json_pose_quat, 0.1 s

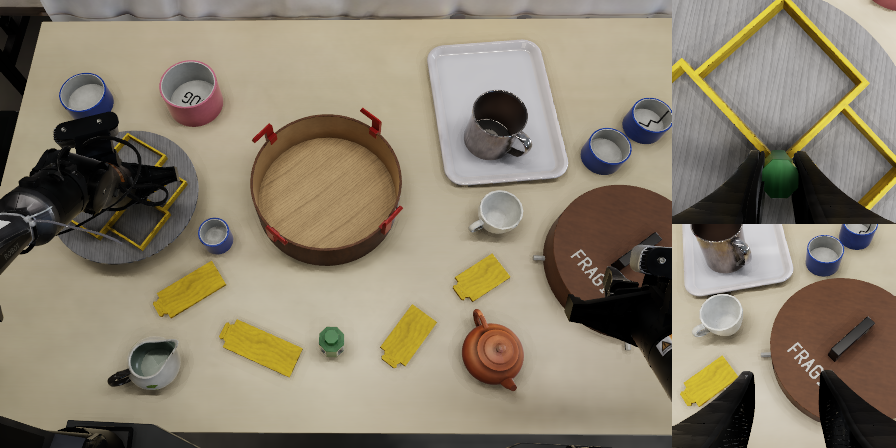R 198 -316 238, 70 -8 -71, -9 -100 2, 36. L 367 306 78, 40 11 -91, 26 -97 -1, 17. Camera 8 -16 849, 37 3 -93, 3 -100 -1
{"right": {"position": [0.198, -0.316, 0.238], "rotation": [0.028, 0.923, -0.037, 0.383], "gripper": 0.036}, "left": {"position": [0.367, 0.306, 0.078], "rotation": [0.031, -0.969, -0.129, -0.209], "gripper": 0.017}}

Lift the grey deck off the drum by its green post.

{"right": {"rotation": [0.028, 0.923, -0.036, 0.383]}, "left": {"position": [0.390, 0.332, 0.055], "rotation": [0.037, -0.961, -0.177, -0.210], "gripper": 0.002}}
